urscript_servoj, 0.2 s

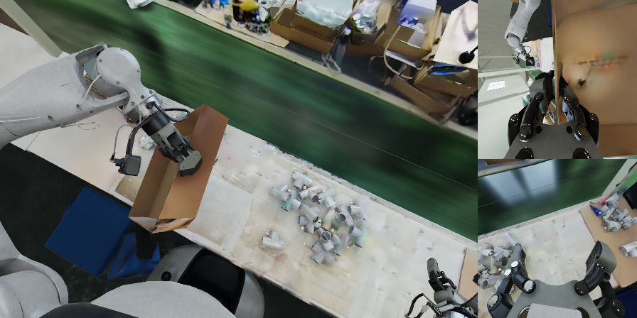R joints -91 -71 130 -114 -64 -6 62, 398 -557 207, 75 -29 -59, -36 -93 1, 121. L joints -16 -25 11 -98 116 -15 79, 329 157 369, -34 -76 -55, -6 60 -80, 6. Camera 245 -6 916, 27 13 -95, 44 -90 0
servoj([-1.5850, -1.2409, 2.2707, -1.9914, -1.1220, -0.1096, 1.0846]) # right
rq_move(0) # right
servoj([-0.2775, -0.4365, 0.1903, -1.7054, 2.0321, -0.2637, 1.3790]) # left
rq_move(242) # left

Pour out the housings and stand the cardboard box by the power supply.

servoj([-0.2982, -0.4093, 0.2108, -1.6933, 2.0942, -0.2684, 1.4471]) # left
rq_move(255) # left
